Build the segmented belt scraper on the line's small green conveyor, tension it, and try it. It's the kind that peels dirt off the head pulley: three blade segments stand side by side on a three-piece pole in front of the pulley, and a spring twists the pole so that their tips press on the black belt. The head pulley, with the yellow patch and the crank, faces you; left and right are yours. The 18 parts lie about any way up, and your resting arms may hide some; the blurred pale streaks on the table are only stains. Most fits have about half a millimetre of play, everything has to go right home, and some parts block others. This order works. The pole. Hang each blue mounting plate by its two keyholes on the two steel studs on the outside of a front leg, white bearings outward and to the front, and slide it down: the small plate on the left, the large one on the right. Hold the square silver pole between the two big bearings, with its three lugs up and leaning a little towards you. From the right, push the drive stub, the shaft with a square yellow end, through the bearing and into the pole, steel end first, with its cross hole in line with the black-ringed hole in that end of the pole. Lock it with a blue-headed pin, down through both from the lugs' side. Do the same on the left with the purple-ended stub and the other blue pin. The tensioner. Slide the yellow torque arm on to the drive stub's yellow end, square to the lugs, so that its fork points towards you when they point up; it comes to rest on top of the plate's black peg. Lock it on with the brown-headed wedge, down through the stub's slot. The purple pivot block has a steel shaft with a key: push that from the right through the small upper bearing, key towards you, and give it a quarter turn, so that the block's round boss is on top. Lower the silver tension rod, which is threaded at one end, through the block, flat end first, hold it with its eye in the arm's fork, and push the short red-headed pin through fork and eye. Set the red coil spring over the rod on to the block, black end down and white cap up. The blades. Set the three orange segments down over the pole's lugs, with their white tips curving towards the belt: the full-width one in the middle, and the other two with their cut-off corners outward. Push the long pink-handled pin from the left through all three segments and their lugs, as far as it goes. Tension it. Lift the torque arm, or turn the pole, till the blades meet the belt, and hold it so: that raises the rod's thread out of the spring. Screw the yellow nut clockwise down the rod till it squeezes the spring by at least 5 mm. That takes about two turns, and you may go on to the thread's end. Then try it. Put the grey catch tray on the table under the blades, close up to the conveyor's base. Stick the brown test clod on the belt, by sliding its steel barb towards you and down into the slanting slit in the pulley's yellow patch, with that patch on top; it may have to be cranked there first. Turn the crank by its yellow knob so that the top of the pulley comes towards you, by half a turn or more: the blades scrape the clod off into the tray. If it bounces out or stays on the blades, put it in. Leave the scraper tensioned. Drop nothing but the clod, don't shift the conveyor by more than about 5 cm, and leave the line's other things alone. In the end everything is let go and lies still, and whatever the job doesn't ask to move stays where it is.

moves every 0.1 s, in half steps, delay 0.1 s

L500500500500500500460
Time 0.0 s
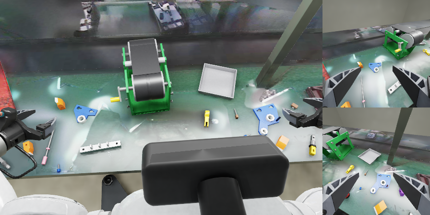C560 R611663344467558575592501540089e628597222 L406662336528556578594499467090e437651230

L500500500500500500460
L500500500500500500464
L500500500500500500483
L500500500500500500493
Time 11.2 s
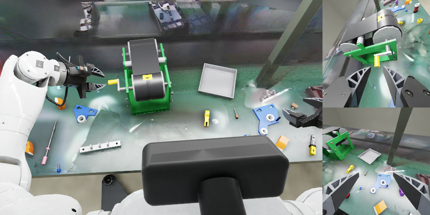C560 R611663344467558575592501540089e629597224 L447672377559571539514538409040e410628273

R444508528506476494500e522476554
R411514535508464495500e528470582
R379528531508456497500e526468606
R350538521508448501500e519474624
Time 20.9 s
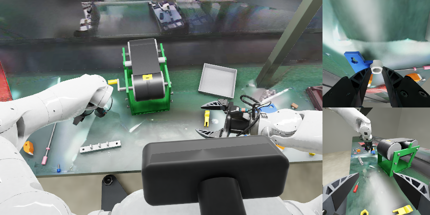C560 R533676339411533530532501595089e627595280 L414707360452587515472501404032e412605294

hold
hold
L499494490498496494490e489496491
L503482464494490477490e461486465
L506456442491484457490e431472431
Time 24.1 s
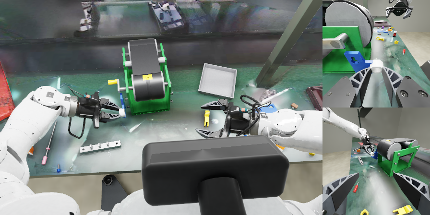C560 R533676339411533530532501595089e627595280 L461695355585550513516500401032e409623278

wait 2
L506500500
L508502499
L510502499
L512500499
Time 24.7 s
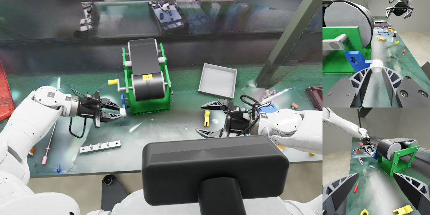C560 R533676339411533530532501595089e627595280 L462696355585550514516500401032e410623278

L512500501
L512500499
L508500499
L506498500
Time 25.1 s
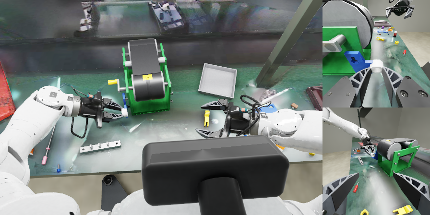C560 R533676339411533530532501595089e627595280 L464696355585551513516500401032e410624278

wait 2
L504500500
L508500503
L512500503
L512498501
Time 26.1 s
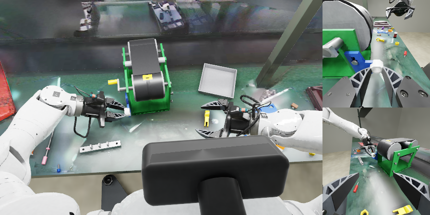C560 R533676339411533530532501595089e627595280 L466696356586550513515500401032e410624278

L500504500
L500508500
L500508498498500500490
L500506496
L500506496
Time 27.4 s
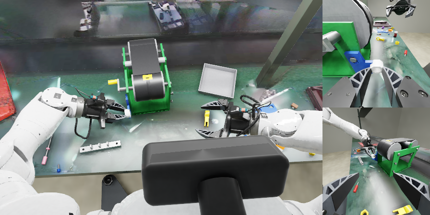C560 R533676339411533530532501595089e627595280 L466698356586550513516499401032e412625279

L500508502
L500506502
L500504500
L500504500
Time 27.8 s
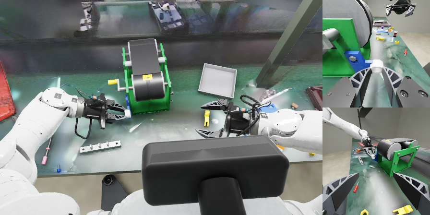C560 R533676339411533530532501595089e627595280 L466699356586550512515499401032e412625280

L500504500
L500504500
L500504500
L500504500
L500504500
L500504500
L500504500
L500504500
L500504500
L500504500
L500504500500500502525
L500504500500500502525
L500502500500500500521
hold
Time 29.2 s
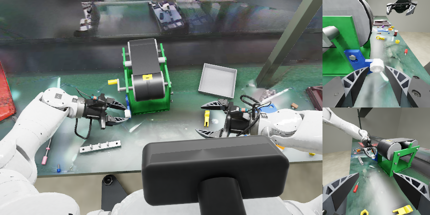C560 R533676339411533530532501595089e627595280 L466700356585551513516499401053e412625280

hold
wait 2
L490492497
L480488496
L480488498
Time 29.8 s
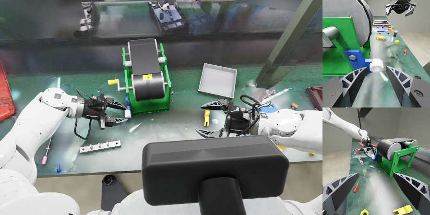C560 R533676339411533530532501595089e627595280 L465699355586550512515498401055e412625280

L480486498
L478484498
L472482500
L472482500
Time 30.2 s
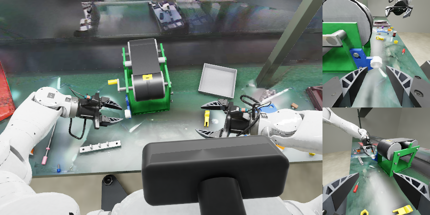C560 R533676339411533530532501595089e627595280 L461697355586550512515498401055e410624279

L472484498
L480488498
L492494501
L500496502
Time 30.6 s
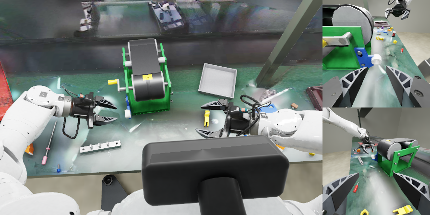C560 R533676339411533530532501595089e627595280 L457694354585550513516498401055e409622278

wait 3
R500504498502496496500e500500502
R499514490505482488500e495500508
R501526482508466477500e493500515
R513536485509456465500e490498521
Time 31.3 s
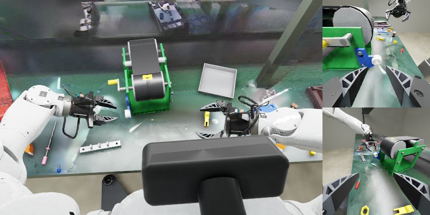C560 R533679336410539522523498597089e626595281 L457694354585550513515499401055e409622278

R535544493509450455500e488498525
R560548509510450445500e484496529
R584546526509456438500e484496529
R601532544507466436500e482496529
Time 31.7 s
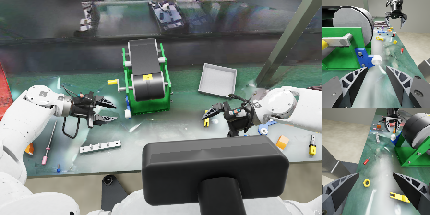C560 R543690334428569494484492598089e624595286 L457694354585550513515499401055e408622278

R612516557507476438500e484494527
R608498560504484444500e484494525
R594488555504492452500e484496523
R569482547503498464500e489496517
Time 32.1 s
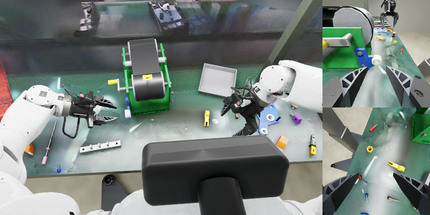C560 R566693343465593486466501594089e621594291 L457694354585550513515499401055e408622278

R540484529502500478500e493498512
R513492515503500492500e498498504
R502498504
R500498502
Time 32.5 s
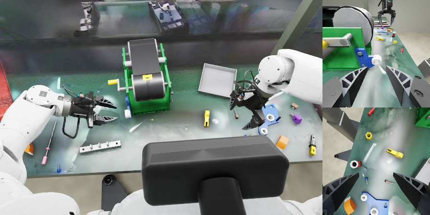C560 R573691348478597487466505594089e619594293 L457694354585550513515499401055e408622278

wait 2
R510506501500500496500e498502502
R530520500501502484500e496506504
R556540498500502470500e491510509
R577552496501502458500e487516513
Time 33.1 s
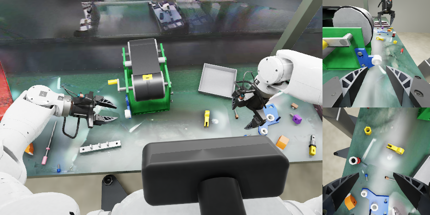C560 R578694349486598489467506594089e619594293 L457694354585550513515499401055e408622278

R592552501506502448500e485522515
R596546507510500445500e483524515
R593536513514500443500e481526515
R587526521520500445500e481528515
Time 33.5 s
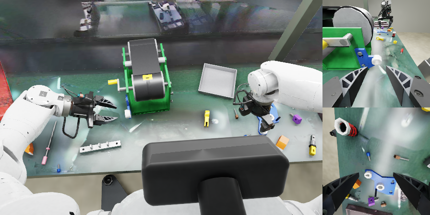C560 R597703351524597496472511595089e616598296 L457694354585550513515499401055e408622278

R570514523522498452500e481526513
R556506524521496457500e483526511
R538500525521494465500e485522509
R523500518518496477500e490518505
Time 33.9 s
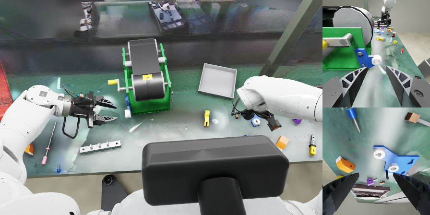C560 R611704358555583513473503596089e612603298 L457694354585550513515499401055e408622278

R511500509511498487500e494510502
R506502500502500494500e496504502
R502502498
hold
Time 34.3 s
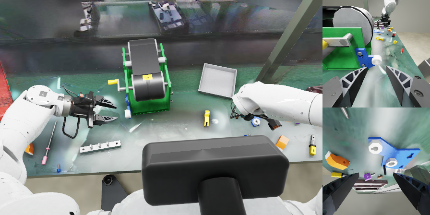C560 R614704360562576519471499596089e611605299 L457694354585550513515499401055e408622278

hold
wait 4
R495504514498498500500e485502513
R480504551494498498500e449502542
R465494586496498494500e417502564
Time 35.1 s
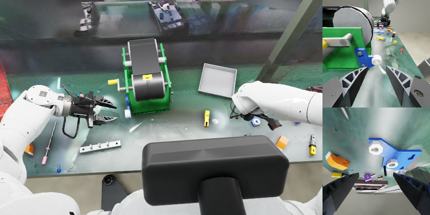C560 R613705361562577517472502596089e608605301 L457694354585550513515499401055e408622278

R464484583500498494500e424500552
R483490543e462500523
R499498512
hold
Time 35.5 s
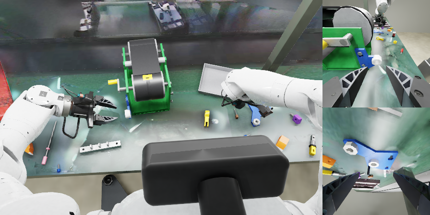C560 R608703373564575516471504596089e597605309 L457694354585550513515499401055e408622278

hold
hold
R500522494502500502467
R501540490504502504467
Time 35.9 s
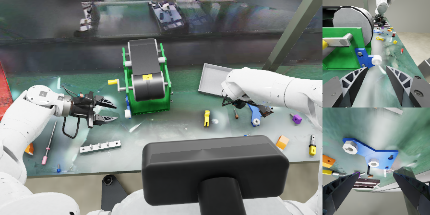C560 R608704373564575517471503596083e597606309 L457694354585550513515499401055e408622278

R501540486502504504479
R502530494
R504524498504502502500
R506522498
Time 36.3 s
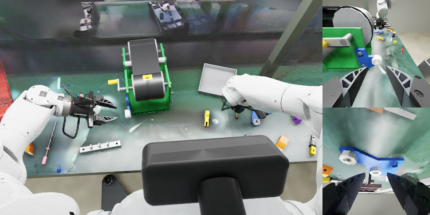C560 R609711371562576517472501596057e596610308 L457694354585550513515499401055e408622278

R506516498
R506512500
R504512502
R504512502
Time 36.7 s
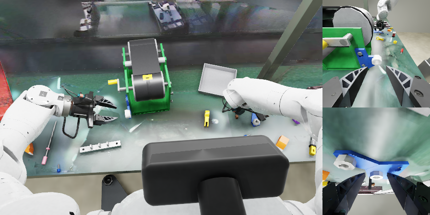C560 R611714371562576517472501596057e596612307 L457694354585550513515499401055e408622278

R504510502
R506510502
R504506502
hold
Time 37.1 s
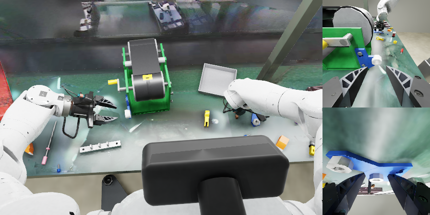C560 R612716371562576517472501596057e595613307 L457694354585550513515499401055e408622278

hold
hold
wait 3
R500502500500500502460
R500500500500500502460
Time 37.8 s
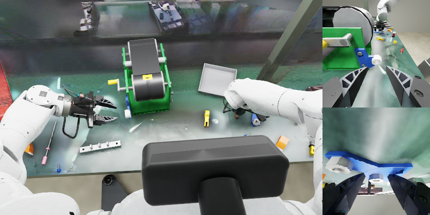C560 R612716372562577517472500596050e595614307 L457694354585550513515499401055e408622278

R502500498500500500460
R502500498500500498469
R502500498500500498469
R502500498500500500469
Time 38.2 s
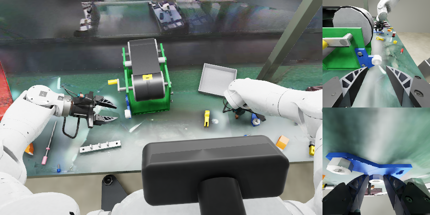C560 R611716372561577518472500596032e595613307 L457694354585550513515499401055e408622278

hold
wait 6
R500460498
R500420500
R501434512
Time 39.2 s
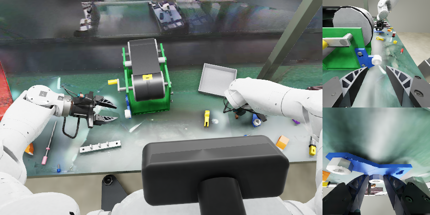C560 R611712370561577517473501596032e597611307 L457694354585550513515499401055e408622278

R501476508
hold
hold
hold
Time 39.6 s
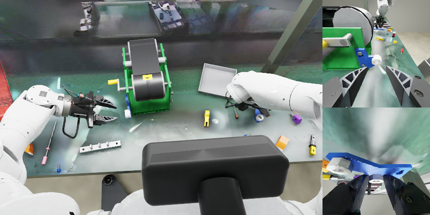C560 R611706371561577518472500596032e600606307 L457694354585550513515499401055e408622278

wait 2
R480498502497502508490e498498502
R427492510492510531490e496494506
R358472525485516561490e489488509
R304438545486512579490e487484513
R287408552489504585490e487482513
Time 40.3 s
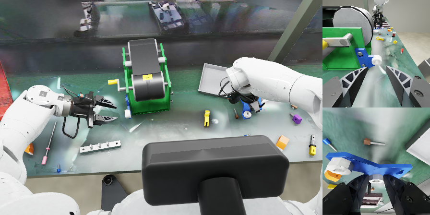C560 R592703373537593506479502598032e599605308 L457694354585550513515499401055e408622278

R312396546494498578490e489484511
R379418533498498552490e493490508
R451460516500498520490e496496504
R486492503
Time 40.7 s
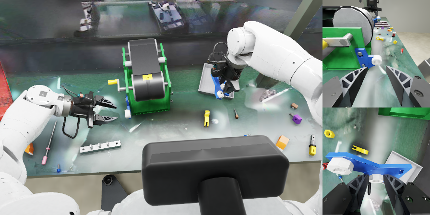C560 R562687380494600501479498598032e598603310 L457694354585550513515499401055e408622278

R494498502
R494498502
R494498502
R494498502
R494498502
hold
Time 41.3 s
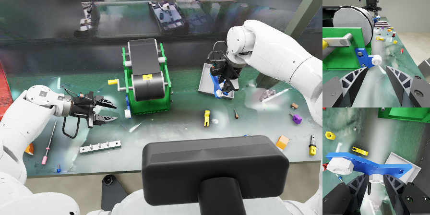C560 R561687380493600501478498598032e597603310 L457694354585550513515499401055e408622278

hold
R477512490495500510490e498510498
R420536466487498535490e492536493
R358556439479496565490e487564485
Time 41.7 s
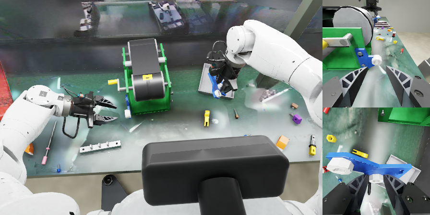C560 R556688379486599499478498597032e597605309 L457694354585550513515499401055e408622278

R327552427478502583490e484584475
R334530435479510587490e482586467
R369508456484516577490e484574467
R425498480490516549490e490548475
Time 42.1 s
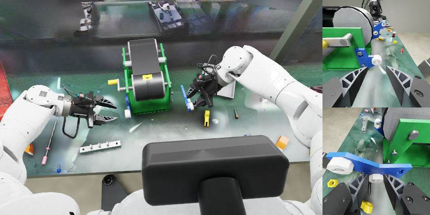C560 R524695366435575487480500598032e594619305 L457694354585550513515499401055e408622278

R472498494494508520490e497520488
R494498500
hold
hold
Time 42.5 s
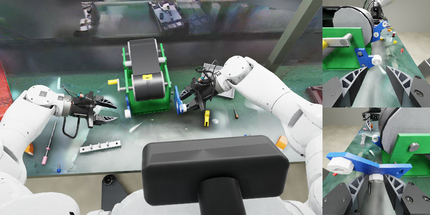C560 R518695364424564488485501599032e592624303 L457694354585550513515499401055e408622278

hold
R494500498
R490500495
R488500497
R488502497
R488502497
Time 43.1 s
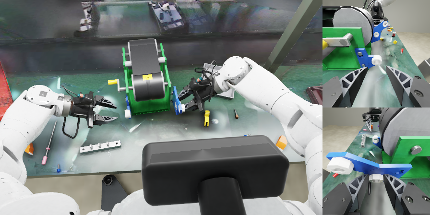C560 R516695364424564488485501599032e592624302 L457694354585550513515499401055e408622278

R488502497
R490502497
R492502497
R492500497
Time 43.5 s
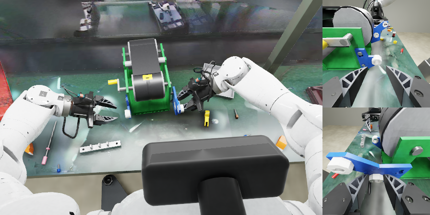C560 R515695364424564488486501599032e592624302 L457694354585550513515499401055e408622278

R494500500
R494500500
R494500498
R494498498
R494498500
hold
R492500499
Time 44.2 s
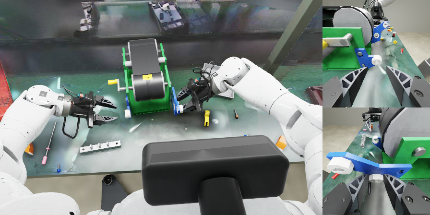C560 R514695363424564488485501599032e592624302 L457694354585550513515499401055e408622278

R488500499
R486500499
R490500499
R494500500
R496500500
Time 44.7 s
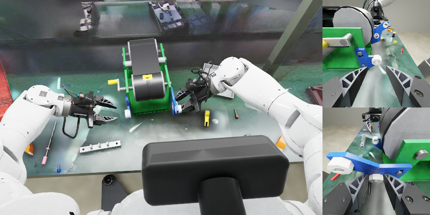C560 R513695363424564488485501599032e591625303 L457694354585550513515499401055e408622278

R496500500
hold
hold
hold
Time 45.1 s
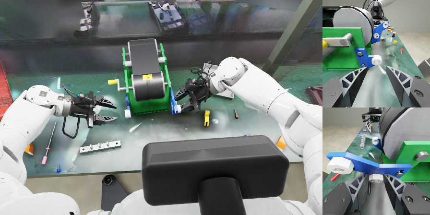C560 R512695363424564488485501599032e591625303 L457694354585550513515499401055e408622278

R500502500
R500506500
R500508500
R500508498498500500490
R500508496
R500506494
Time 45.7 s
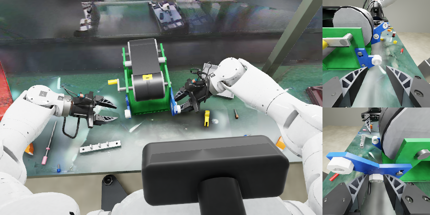C560 R512696363424564488486501599032e590625303 L457694354585550513515499401055e408622278

R502506494
R502508494498500500490
R500508494
R500510494
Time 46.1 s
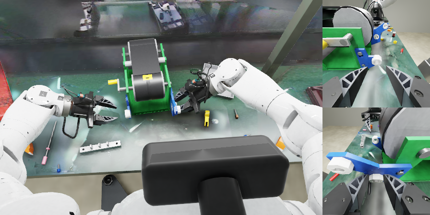C560 R512696363424563488486501599032e590625303 L457694354585550513515499401055e408622278

R500512496
R500514498
R500516498
R500516500
R500516500
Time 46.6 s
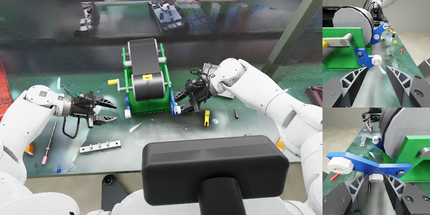C560 R512697363423563487485502599032e589625303 L457694354585550513515499401055e408622278

R500516500
R500514502
R500514502
R500514502
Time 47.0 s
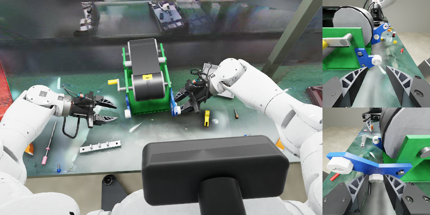C560 R512697363423563487485502599032e589625303 L457694354585550513515499401055e408622278

R500514502
R500514502
R500514502
R500514502
R500514502
R500514502
R500514502
R500514502
R500504502
R502494502
R502496502
hold
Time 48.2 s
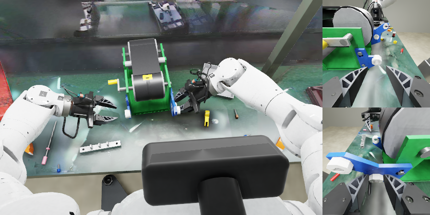C560 R512697363424564487486502599032e590625303 L457694354585550513515499401055e408622278

hold
hold
R502496500500498500490
R502496500496496500490
R502498498
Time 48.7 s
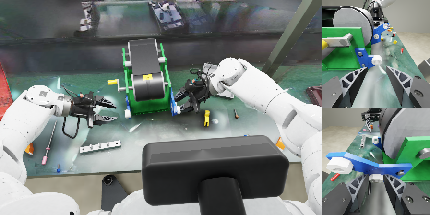C560 R512696363424564486485503599032e590625303 L457694354585550513515499401055e408622278

R498504498
R500506494
R500508494
R501508492498500500490
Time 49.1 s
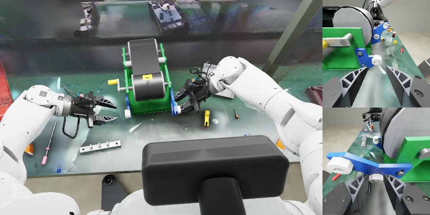C560 R512696363424563485484504599032e589625304 L457694354585550513515499401055e408622278

R503508492
R502510494
R502510494
R500512496
